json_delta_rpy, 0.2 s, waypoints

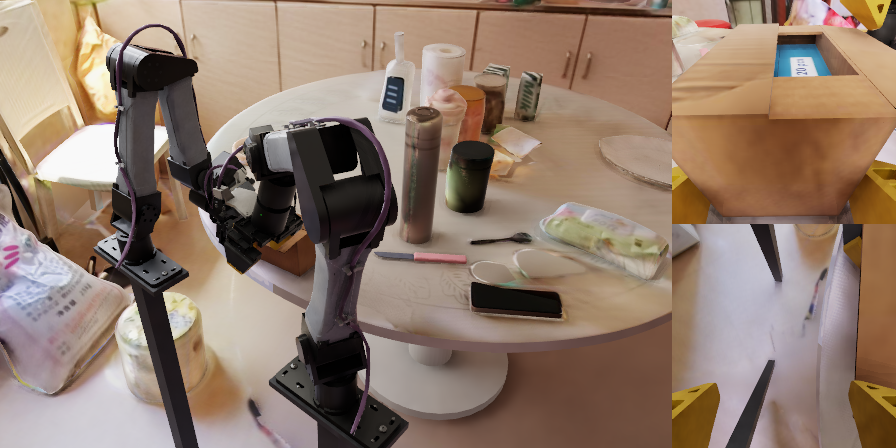R 89 -1 100, -7 32 -95, 99 11 -3, 77. L 198 104 33, 10 -97 -20, -99 -10 0, 72. Camera -427 -637 730, 61 54 -57, 66 -75 0

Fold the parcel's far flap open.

{"right": {"position": {"x": 36.6, "y": 18.9, "z": 10.0}, "rotation": {"roll": 1.9, "pitch": -1.3, "yaw": -0.6}, "grip": 0.82}, "left": {"position": {"x": 2.3, "y": 1.3, "z": -4.0}, "rotation": {"roll": 1.0, "pitch": 0.2, "yaw": 0.5}, "grip": 0.60}}
